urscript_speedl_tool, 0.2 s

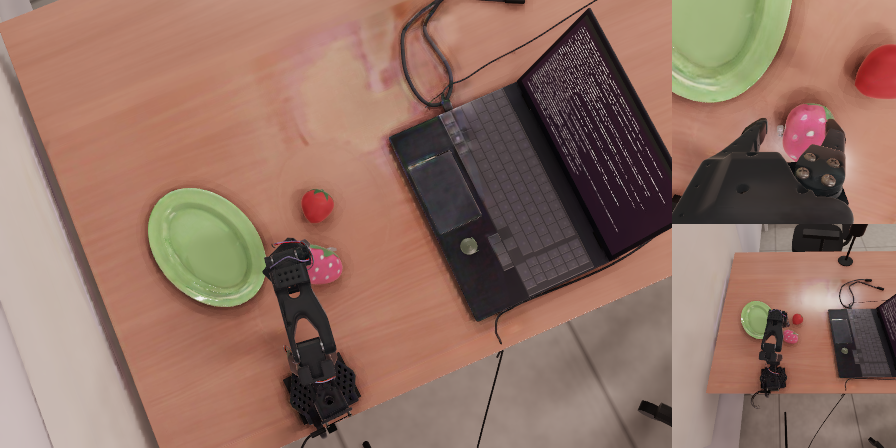R -74 1520 268, -4 99 13, 69 -7 72, 45. Camera 1587, 0 98 21, 100 0 0

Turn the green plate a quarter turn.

speedl(in_tool([0.178, -0.213, 0.008, 0.24, -0.13, -0.45]), a=5)
rq_move(153)
